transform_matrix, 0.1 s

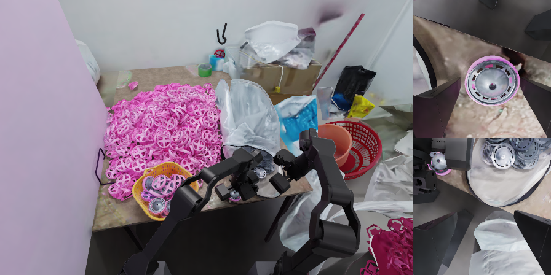R 306 -271 152, 16 18 -97, 61 -79 -4, 73. L 329 -106 15, 0 1 -100, -50 87 1, 75. Camera -124 31 836, 69 -1 -72, 0 -100 2
right matrix: 0.774 0.613 0.159 0.306 0.589 -0.789 0.177 -0.271 0.233 -0.043 -0.971 0.152; gripper: 0.073
left matrix: -0.866 -0.499 0.000 0.329 -0.499 0.866 0.014 -0.106 -0.006 0.012 -1.000 0.015; gripper: 0.075

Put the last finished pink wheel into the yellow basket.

right matrix: 0.774 0.614 0.158 0.306 0.589 -0.788 0.177 -0.271 0.233 -0.044 -0.972 0.152; gripper: 0.074
left matrix: -0.866 -0.499 0.000 0.329 -0.499 0.866 0.014 -0.106 -0.007 0.012 -1.000 0.015; gripper: 0.058
